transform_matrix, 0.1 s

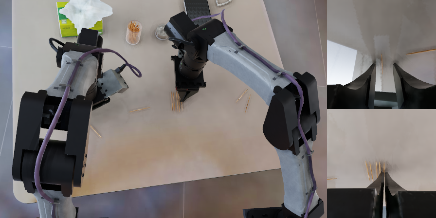R 351 -31 16, -1 0 -100, -1 -100 0, 1. L 303 264 13, -3 0 -100, -88 -47 3, 28. Camera 0 203 859, 34 -19 -92, -7 -98 18
right matrix: 1.000 -0.008 -0.007 0.351 -0.008 -1.000 -0.001 -0.031 -0.006 0.001 -1.000 0.016; gripper: 0.001
left matrix: 0.470 -0.882 -0.033 0.303 -0.882 -0.471 0.005 0.264 -0.020 0.027 -0.999 0.013; gripper: 0.028

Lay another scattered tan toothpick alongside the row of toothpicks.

right matrix: 1.000 -0.008 -0.007 0.351 -0.008 -1.000 -0.004 -0.031 -0.007 0.004 -1.000 0.020; gripper: 0.000
left matrix: 0.475 -0.880 -0.014 0.305 -0.880 -0.475 0.007 0.266 -0.012 0.009 -1.000 0.012; gripper: 0.029
